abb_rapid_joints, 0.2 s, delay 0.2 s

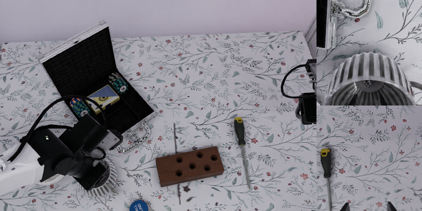R joints 3 89 77 -59 0 3, 344 -378 175, 33 0 -94, 1 -100 0, 44. L joints -44 100 67 -46 0 0, 251 155 68, 14 -14 -98, -69 -72 0, 23. Camera 17 -18 811, 50 1 -87, -3 -100 -2
T_ROB_R: MoveAbsJ [3.4,88.7,77.1,-59.4,0.3,2.8], vmax, fine, tool0;
T_ROB_R: g_MoveTo 44.4;
T_ROB_L: MoveAbsJ [-44.4,99.7,67.1,-46.4,0.2,-0.4], vmax, fine, tool0;
T_ROB_L: g_MoveTo 22.9;

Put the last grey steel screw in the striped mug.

T_ROB_R: g_MoveTo 44.7;
T_ROB_L: MoveAbsJ [-44.5,94.7,77.6,-60.0,0.3,0.0], vmax, fine, tool0;
T_ROB_L: g_MoveTo 60.2;
